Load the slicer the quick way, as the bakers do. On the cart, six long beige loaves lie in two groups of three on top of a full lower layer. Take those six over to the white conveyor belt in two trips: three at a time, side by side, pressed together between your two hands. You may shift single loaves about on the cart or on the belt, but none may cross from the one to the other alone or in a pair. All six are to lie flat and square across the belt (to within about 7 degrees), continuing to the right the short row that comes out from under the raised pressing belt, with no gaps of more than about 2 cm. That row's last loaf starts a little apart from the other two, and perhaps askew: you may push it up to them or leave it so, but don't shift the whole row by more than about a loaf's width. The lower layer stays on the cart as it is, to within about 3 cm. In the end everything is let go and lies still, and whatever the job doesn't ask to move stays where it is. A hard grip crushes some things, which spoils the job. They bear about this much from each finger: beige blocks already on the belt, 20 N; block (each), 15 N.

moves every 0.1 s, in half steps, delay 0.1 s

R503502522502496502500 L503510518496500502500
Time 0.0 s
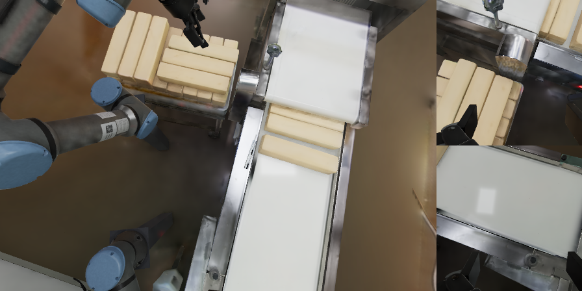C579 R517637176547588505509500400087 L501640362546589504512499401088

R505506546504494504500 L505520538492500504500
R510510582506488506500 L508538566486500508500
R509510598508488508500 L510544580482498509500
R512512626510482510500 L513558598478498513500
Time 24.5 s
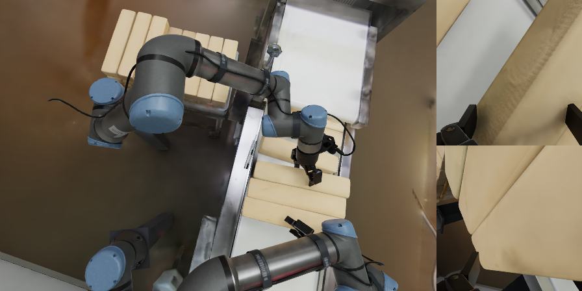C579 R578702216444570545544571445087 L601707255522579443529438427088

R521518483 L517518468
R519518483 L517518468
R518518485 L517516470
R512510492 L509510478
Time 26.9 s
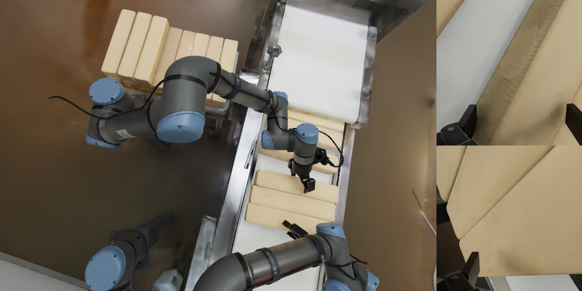C579 R584726208444570545544571445087 L607731248522579443529439427088

R500508506 L498508492
R500508506 L498508492
R500506506 L498506492
R502506506 L498506492
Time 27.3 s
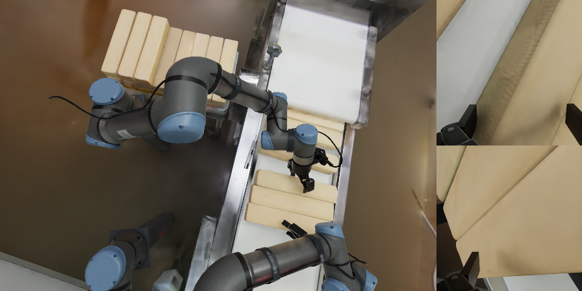C579 R584728208444570545544571445087 L607732248522579443529438427088

R500506506 L498506492
R500508506 L498506492
R500506506 L496508492
R500506506 L496510492
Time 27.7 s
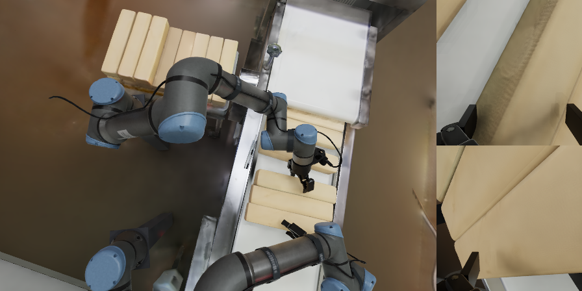C579 R584729208444570545544571445087 L607733248523579443529438427088

R500506506 L496512492
R500506506 L496512492
R500506506 L494512492
R500506506 L494514492
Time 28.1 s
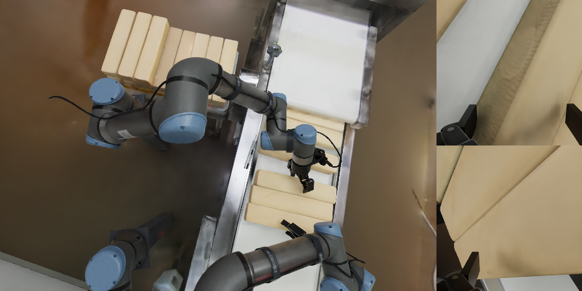C579 R584730208444570545544571445087 L607733248523579443529438427088

R500506506 L494514492
R502504506 L494514492
R502502506 L494512492
R500500506 L494510492
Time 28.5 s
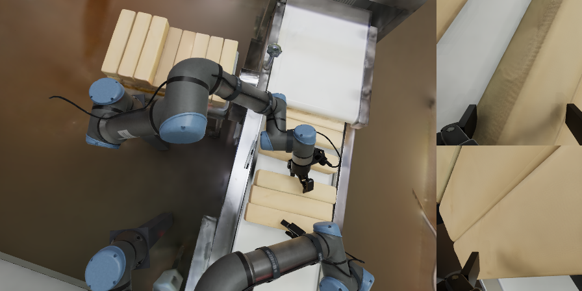C579 R584731208444570545544571445087 L607734248523578443528438427088

R500498506 L494508492
R500498506 L494508492
R502498506 L494508492
R502498506 L494508492
R502498506 L494508492
R502498506 L494508492
R502498506 L494508492
R502498506 L494508492
R502498506 L494508492
R500506504 L496504492
R498512504 L498502492
R498512504 L500502494
R498508502 L500502496
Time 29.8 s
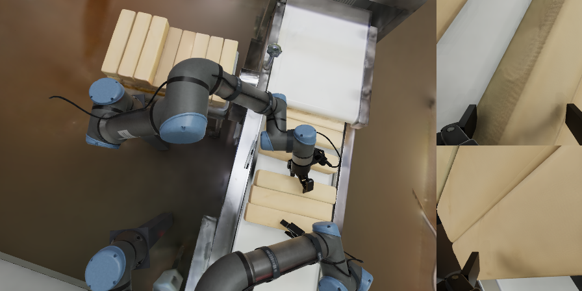C579 R584732208444570545544571445087 L607734248523579443529438427088

R498504498 L502502502
R496504494 L504502508
R494504486 L506502516
R495502482 L507504522
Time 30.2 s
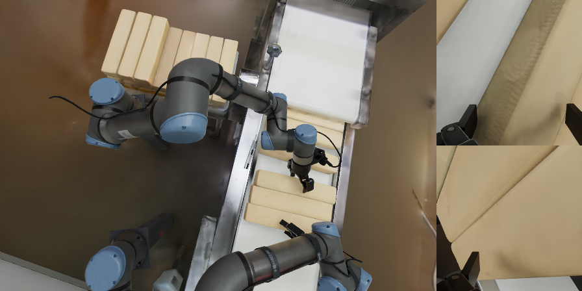C579 R583733208444570545544571445087 L607734248522578442529438427088

R493488468498496492500 L507484522
R491474460496490484500 L505464522
R493478456493480468500 L506434516
R497492462491474456500 L506418510
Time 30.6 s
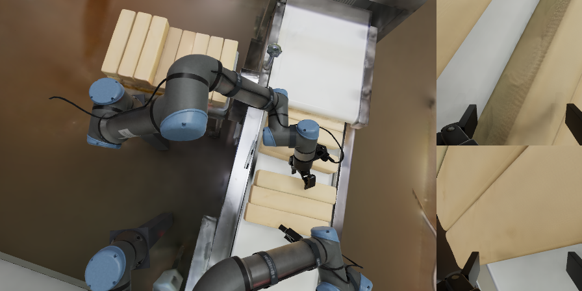C579 R582731202447574542550567446087 L608731252522579442529438427088

R503508470492470446500 L504402502
R507512474496470444500 L502396502
R513518480498470442500 L494390510500502500500
R512520484500472442500 L485388522502504500500
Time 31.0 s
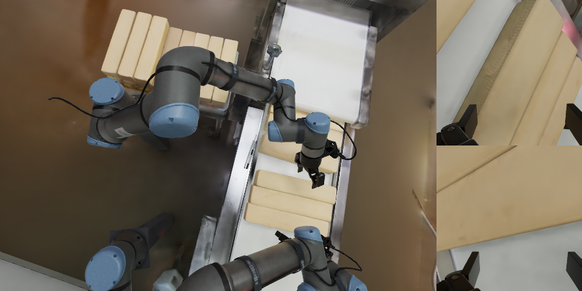C579 R583732197464588531574547453087 L608717253522579442529438427088

R516524492504476442500 L463398549504506502500
R518524495506478444500 L448408568506506502500
R522524507509482450500 L429426590506506502500
R524522515509484454500 L425432596508506500500
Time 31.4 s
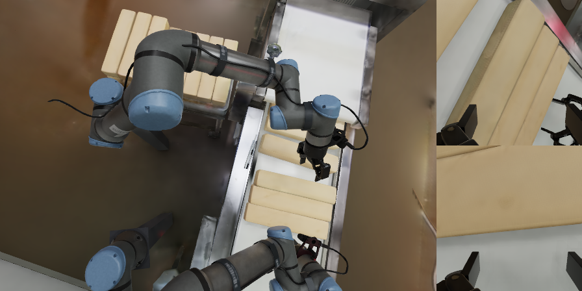C579 R586737195496595529594514468087 L601697262519580443527440424088

R521514531507492474500 L417442604508508500500
R513508538502496488500 L415444606508508502500
R511504546 L413450611508510502500
R511504546 L411452613508508502500
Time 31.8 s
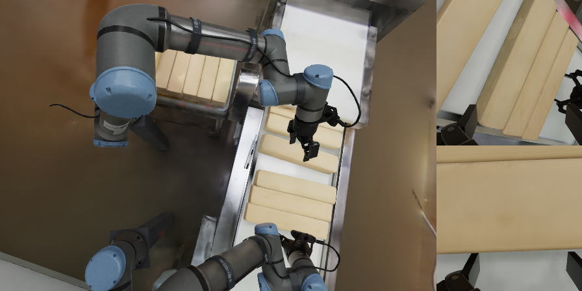C579 R589739201509594533596500474087 L586686280515583446524444421088

R514502552 L409456615510510502500
R514500558 L404458617510510502500
R516500563 L404464619510510504500
R516500565 L402468621510510504500
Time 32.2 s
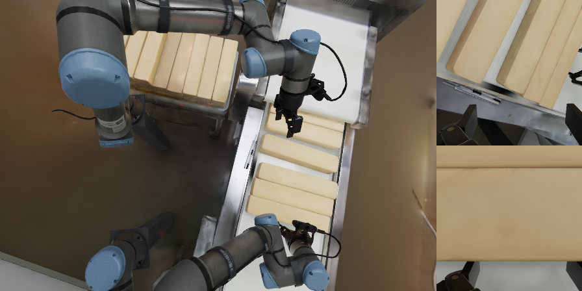C579 R592739210509594533596500474087 L570678300510586450520449416088

R516500563 L402472623510510504500
R516500563 L400474625510512504500
R514500556 L398480625510510504500
R512502552 L398484627512510504500
